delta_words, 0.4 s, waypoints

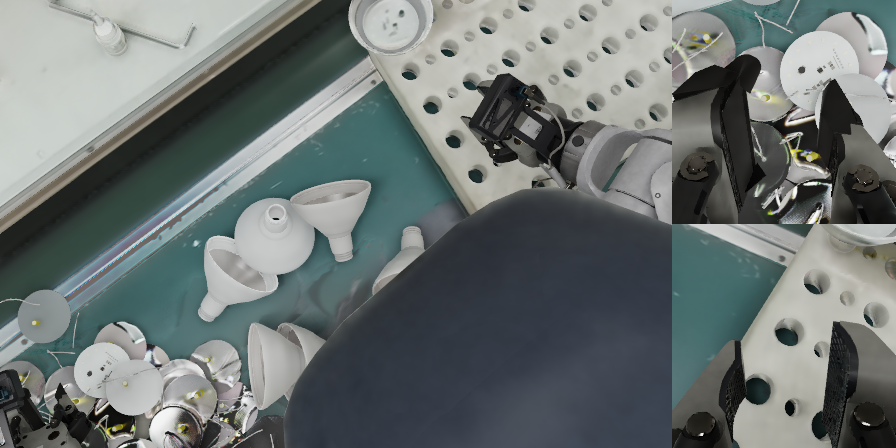R 178 860 291, -67 53 52, 51 -19 84, 36. L -341 855 -73, -31 76 56, 91 8 40, 24. Camera 1049, 0 99 16, 100 0 0

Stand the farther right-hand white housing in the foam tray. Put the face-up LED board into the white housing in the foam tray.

R left 16 down 47 near 151 tipaway 16 ccw 10 tipright 7 close 2 L right 34 down 84 away 8 tipnear 25 cw 1 tipright 3 close 3
